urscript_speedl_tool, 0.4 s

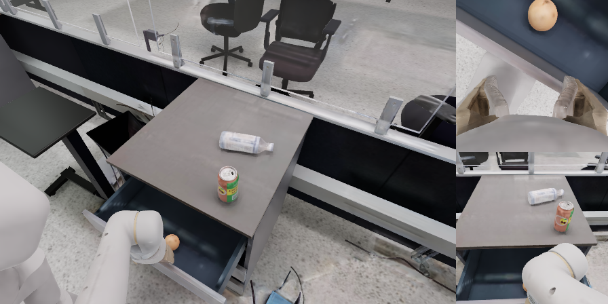R -227 826 271, -3 100 6, 100 3 4, 84. Camera 735, 0 75 66, 100 0 0

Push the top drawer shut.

speedl(in_tool([-0.107, -0.014, 0.075, -0.12, -0.14, -0.12]), a=5)
rq_move(133)
